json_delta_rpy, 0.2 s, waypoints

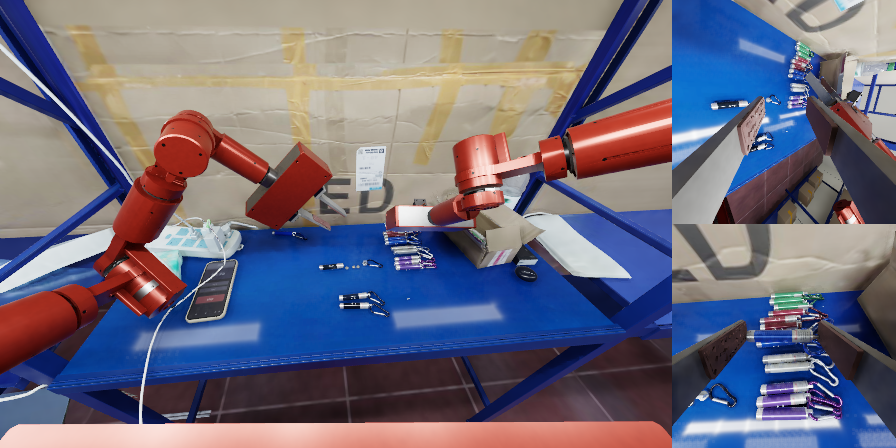R 589 -192 74, 70 5 -72, 3 -100 -4, 72. L 523 4 153, 25 -66 -71, 11 -71 70, 42. Base. Head 0 38. Camera 107 2 462, 79 -1 -62, 0 -100 0

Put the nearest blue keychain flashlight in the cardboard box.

{"right": {"position": {"x": 6.0, "y": -3.2, "z": 47.8}, "rotation": {"roll": 4.5, "pitch": 2.3, "yaw": -10.7}, "grip": 0.32}, "left": {"position": {"x": -0.2, "y": -0.2, "z": 0.0}, "rotation": {"roll": 0.0, "pitch": -0.1, "yaw": 0.0}}}
